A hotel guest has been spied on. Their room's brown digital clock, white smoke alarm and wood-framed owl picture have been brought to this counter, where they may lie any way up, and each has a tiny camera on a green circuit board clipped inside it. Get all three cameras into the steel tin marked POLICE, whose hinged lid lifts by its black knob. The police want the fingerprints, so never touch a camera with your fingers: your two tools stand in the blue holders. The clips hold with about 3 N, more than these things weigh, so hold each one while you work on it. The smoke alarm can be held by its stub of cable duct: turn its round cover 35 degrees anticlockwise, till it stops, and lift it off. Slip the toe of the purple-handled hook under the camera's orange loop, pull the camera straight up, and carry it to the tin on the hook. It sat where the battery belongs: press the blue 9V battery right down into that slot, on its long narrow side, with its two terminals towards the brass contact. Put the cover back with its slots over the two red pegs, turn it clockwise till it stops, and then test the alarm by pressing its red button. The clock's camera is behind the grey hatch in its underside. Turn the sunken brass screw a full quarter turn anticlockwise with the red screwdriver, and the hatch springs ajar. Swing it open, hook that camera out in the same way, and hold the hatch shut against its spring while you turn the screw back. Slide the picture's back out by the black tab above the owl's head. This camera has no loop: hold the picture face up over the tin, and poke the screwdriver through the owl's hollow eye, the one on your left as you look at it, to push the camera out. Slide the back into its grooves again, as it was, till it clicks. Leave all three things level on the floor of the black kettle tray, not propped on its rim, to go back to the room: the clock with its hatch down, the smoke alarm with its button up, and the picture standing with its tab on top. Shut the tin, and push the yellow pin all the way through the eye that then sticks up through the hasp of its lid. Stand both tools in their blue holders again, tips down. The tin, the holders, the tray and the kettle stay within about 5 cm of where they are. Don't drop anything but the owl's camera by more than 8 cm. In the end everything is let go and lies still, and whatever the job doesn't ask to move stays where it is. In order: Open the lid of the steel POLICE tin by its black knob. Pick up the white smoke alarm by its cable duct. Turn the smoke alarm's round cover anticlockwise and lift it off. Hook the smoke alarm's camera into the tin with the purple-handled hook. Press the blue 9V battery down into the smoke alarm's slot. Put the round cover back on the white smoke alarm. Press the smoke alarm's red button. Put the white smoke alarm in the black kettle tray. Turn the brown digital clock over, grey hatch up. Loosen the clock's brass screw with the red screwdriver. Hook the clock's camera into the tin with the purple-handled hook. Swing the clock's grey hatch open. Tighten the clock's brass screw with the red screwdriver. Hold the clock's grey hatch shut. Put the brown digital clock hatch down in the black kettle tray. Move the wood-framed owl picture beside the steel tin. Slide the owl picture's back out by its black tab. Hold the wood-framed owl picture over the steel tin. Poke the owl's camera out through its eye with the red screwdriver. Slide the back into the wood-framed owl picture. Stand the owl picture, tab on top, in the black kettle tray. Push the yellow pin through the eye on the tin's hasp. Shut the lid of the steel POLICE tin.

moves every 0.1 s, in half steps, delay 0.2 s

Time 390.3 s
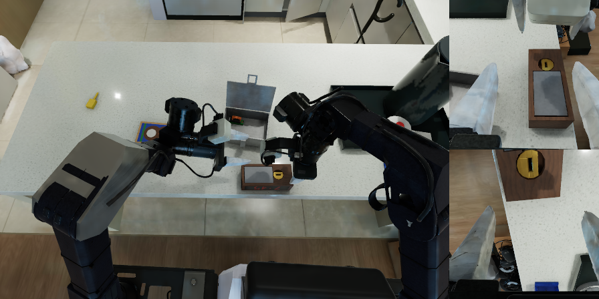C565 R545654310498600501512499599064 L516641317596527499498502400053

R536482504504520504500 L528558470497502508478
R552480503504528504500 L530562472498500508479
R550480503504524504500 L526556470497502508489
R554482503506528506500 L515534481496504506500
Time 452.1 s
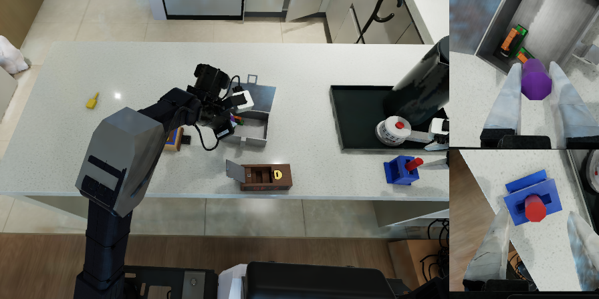C565 R625649314470594516545500589046 L507654345544583533535518408020

L500508498
L500506500
hold
hold
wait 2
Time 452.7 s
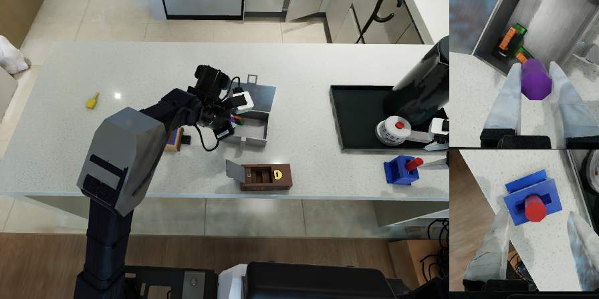C565 R625649314470594516545500589046 L507655345544584532535517408020

L510498493
L521498489
L525498486
L531498484
L519486491
L512474493
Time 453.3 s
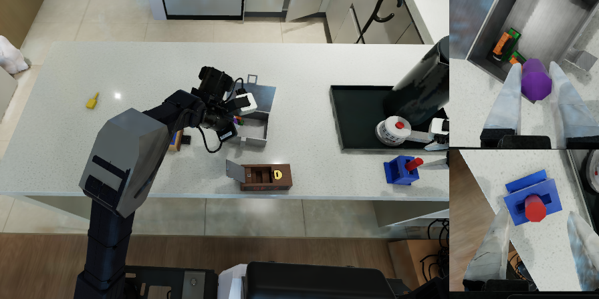C565 R625649314470594516545500589045 L510655343544584532535516408020

L506454500
L506438500
L508452502
L508474500
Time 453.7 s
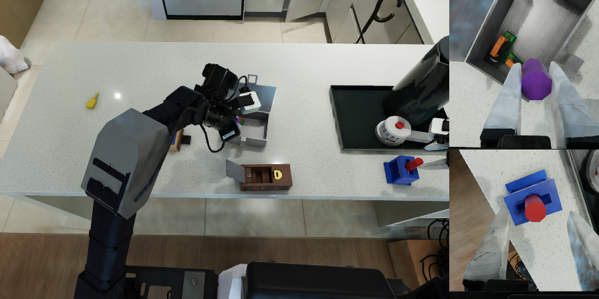C565 R625649314470594516545500589045 L510651343544585530534515407020

L506494496
L504498496
L504498498
L504498498
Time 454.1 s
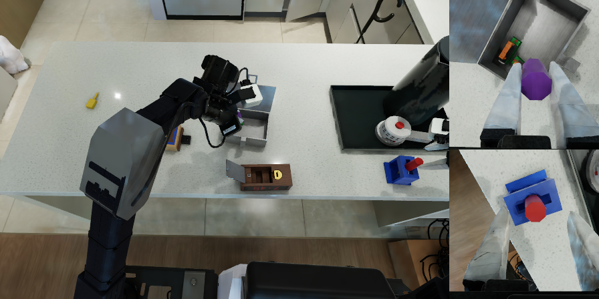C565 R625649314470594516545500589045 L511646343545584532534517408020

L504498498
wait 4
R498512500 L471494492498496500490
R498526500 L445486483496492500490
R496528498498498500500 L441482484496492500490
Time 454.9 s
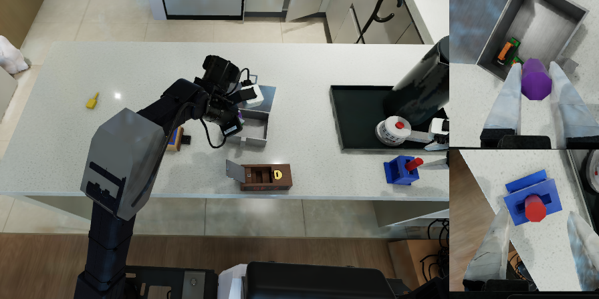C565 R625649314470594517545499589045 L511646342544584532534517408020

R496526498 L435480486496490500490
R498524500 L431484480494490500490
R498528500 L421482479494488500490
R496528498 L421478479496488500490
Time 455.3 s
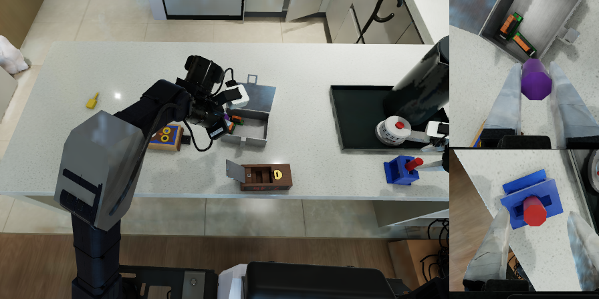C565 R625653314470594517545498589045 L499643338542585531540514409020

R496528498 L422480477494490502490
R496526498 L422480475494490502490
R496518498498498502460 L422482477494488500490
R496510498498498502460 L422484477494488500490
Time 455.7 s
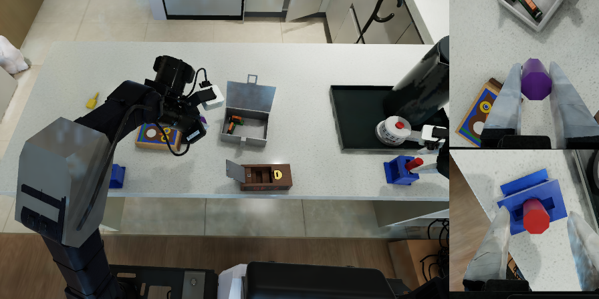C565 R625657314470594517545498589045 L485639334538587531545511412020

R498506500500498500469 L420486477496488500490
R498506500500498500481 L420488475496488500490
R498506500500498500481 L420490473494488500490
R498504500498500500481 L422492475494488500490
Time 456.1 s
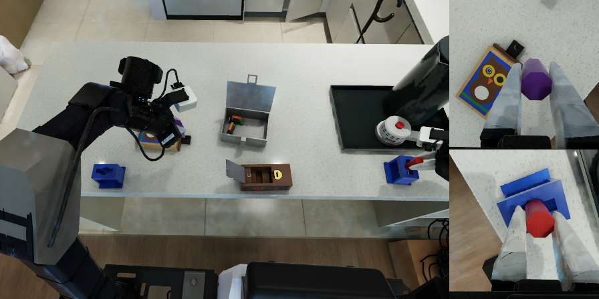C565 R625658314470594516545499590020 L471636329536588530551509415020

R498504500 L420496475494486500490
R498504500 L420500475494486500490
R498504500 L422500475494488500490
R498504500 L422502475494488500490
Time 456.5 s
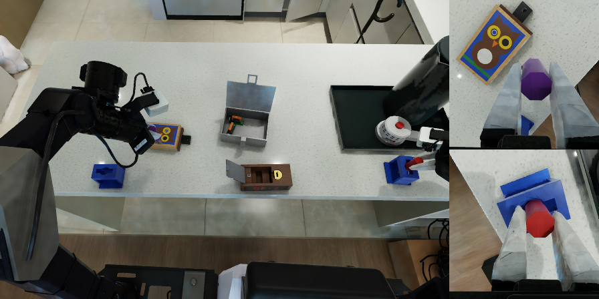C565 R625658314470594516544499590020 L458636325533590529556506418020

R498504500 L422504473494486500490
R498504500 L420506473494486500490
L422506473494486500490
L422506473494486500490
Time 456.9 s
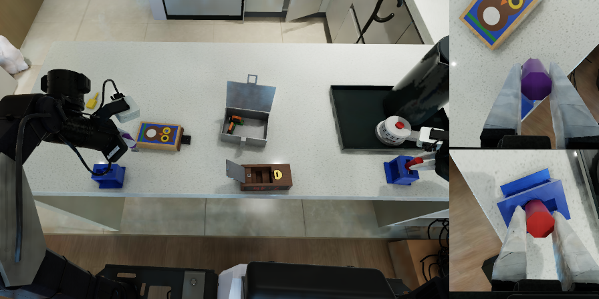C565 R625658314470594516544499590020 L442636320530591528562503422020

L428506474494488500490
L455504485496490500490
L463504488498492500490
L463506486498494500490
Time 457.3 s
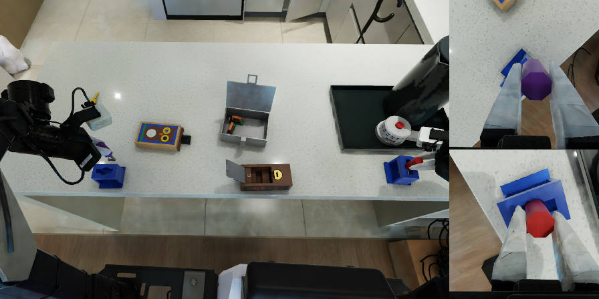C565 R625658314470594516544499590020 L429637315527592527568501427020

L459506487496492498490
L467506488496494498490
L480512493
L488514497
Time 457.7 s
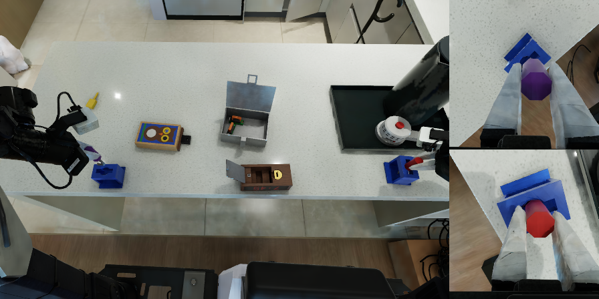C565 R625658314470594516544499590020 L424638313526593526569500428020

L494518498
L494520496
L494520496
L494518496
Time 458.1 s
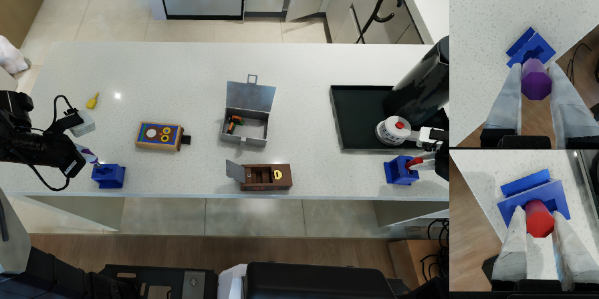C565 R625658314470594516544499590020 L422640313526593526570501429020

L496514498
L498508498
L498504498
hold
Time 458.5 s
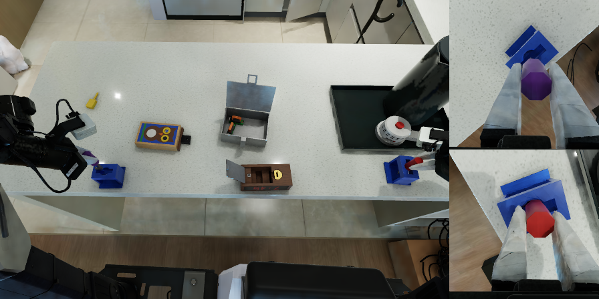C565 R625658314470594516544499590020 L422643313526593526570500429020

hold
hold
hold
hold
hold
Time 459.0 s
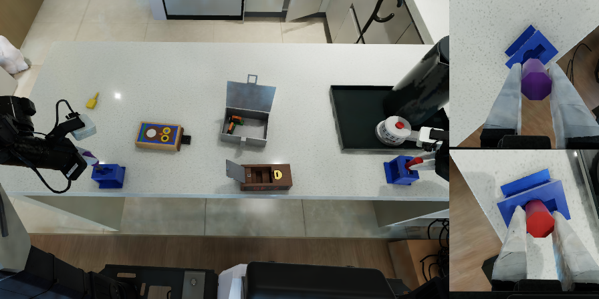C565 R625658314470594516544499590020 L422643312526593526570500429020

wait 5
L500514500
L502530502498500500490
L502542500
L502544500
L504538498
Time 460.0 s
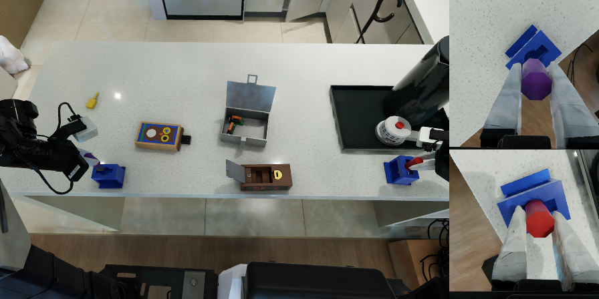C565 R625658314470594516544499590020 L421646313526593526570500429020

L504522498
L504518498
L504518500
L504520500
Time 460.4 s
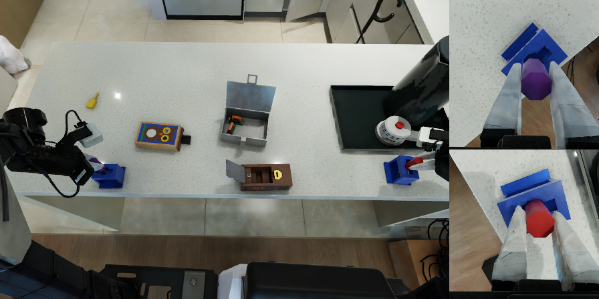C565 R625658314470594516544499590020 L421652313526593526571499429020

L504518500
L504512500
L504512500
L504512500
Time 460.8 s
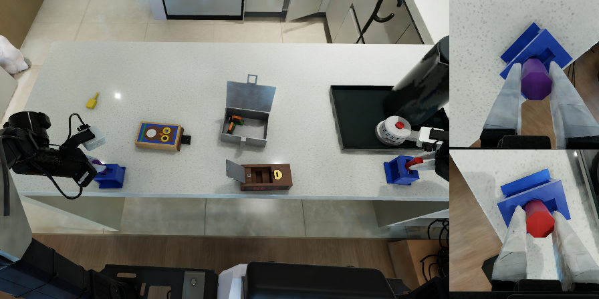C565 R625658314470594516544499590020 L421656313526593526571499429020

L504512500
L504508500
L502504502
hold
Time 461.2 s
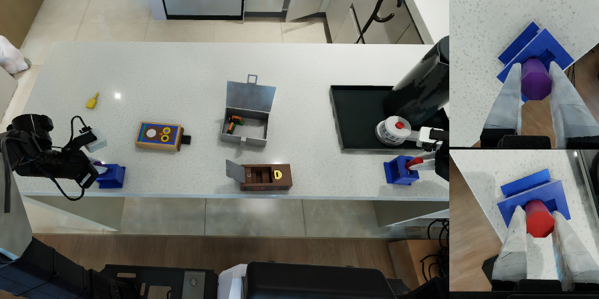C565 R625658314470594516544499590020 L421658313527593525571499429020

hold
hold
hold
hold
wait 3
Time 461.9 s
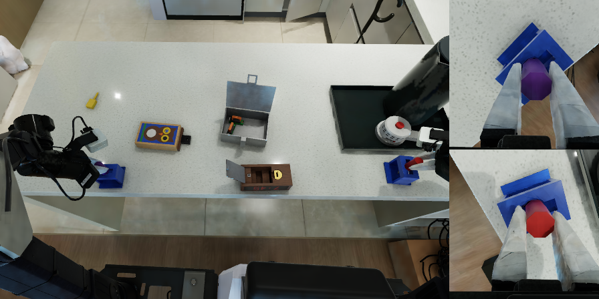C565 R625658314470594516544499590020 L422658313527593525570499429020

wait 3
R500488504 L502500500500500500523
R500472506 L502500500500500500523
R500456506 L500468500500500500519
R502444504 L496438500
R504438504 L494424504
R504438502 L496430504
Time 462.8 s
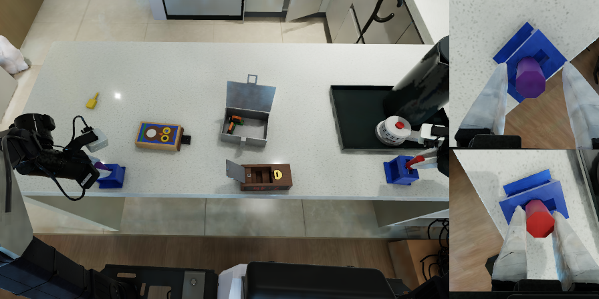C565 R625654315469594513544502590020 L422654312528593523570497429042

R504438502 L514458501504502496500
R504438500 L532480500507508492500
R500448500 L556498497507516484496
R496458498504500500490 L572508494509520479500
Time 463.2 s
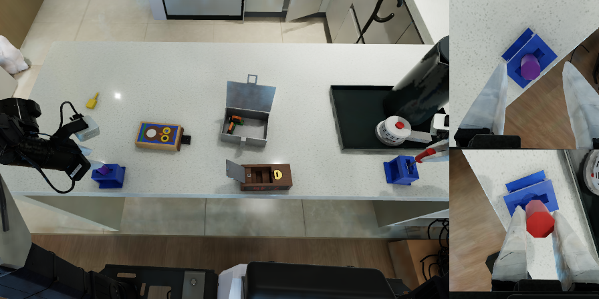C565 R625644315469594514544501590020 L425645313530592525569498427042

R494470498 L556510495507514486500
R478480497504496500490 L558510492507516486500
R464486496504494500490 L568508496509518481500
R464488494 L562510492505516484500
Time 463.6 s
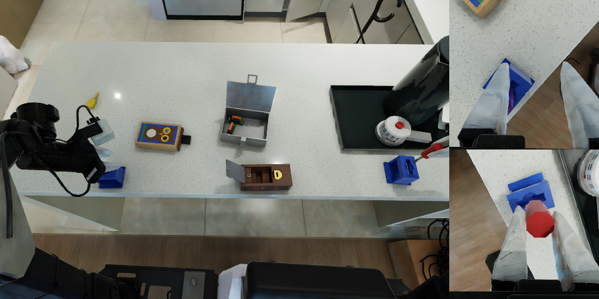C565 R624640315469594514543501590020 L435646313542587526561494421039

R451486493504494498490 L560510492505516486493
R435488492504490498490 L564510494509518481493
R431486490502488500490 L564510494507518484500
R431488490502490500490 L562512492505516484500
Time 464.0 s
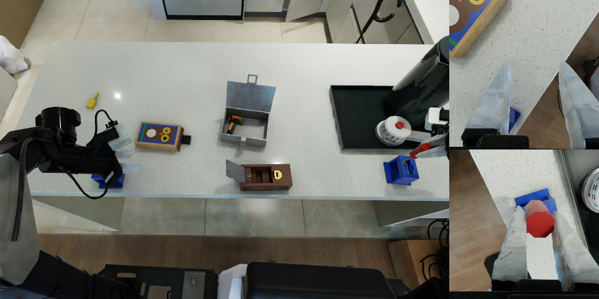C565 R615640315468594513539501592020 L447648312555579525550492414034

R431490492504490500490 L564512494507518482500
R427488490504488500490 L562514492507518484500
R429488490504488498490 L562514492505516484493
R427488490504488498490 L566514492507518482493
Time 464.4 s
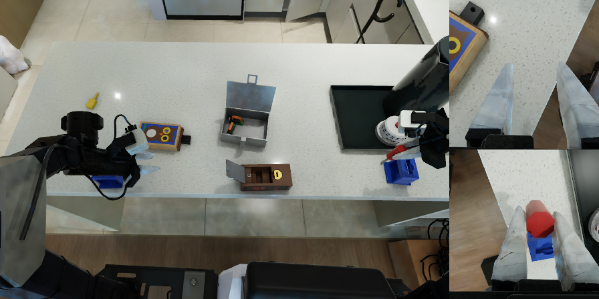C565 R601640314467594510532501595020 L460650312567570523539493408032

R429488490504488500490 L564514492505518482500
R429488492504488500490 L564516490505518484500
R429490492504488500490 L564514492507518484500
R429488492504488500490 L564514490505518484500
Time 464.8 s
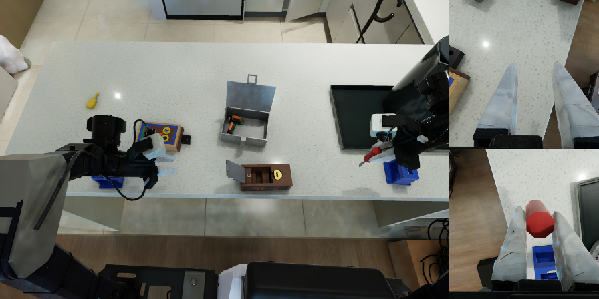C565 R587641313466594507524501597020 L472652312578560518527494404026

R429488492504488500490 L564516492505518482494
R428490494504488500490 L564516492507518482494
R430490494504488502490 L562516492507518484500
R430490494504488502490 L562516490505518484500
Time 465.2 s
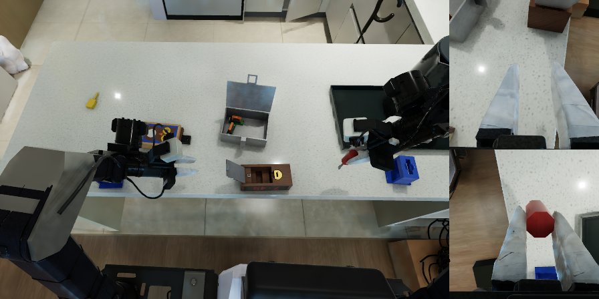C565 R570641311466594504515502599020 L486654311587547510513497401020

R432490496504490502490 L564516492505518484500
R434490498504490500490 L558516490505516486500
R460490500504494500490 L538512492503512490500
R468488500504494502490 L514508495500506496500
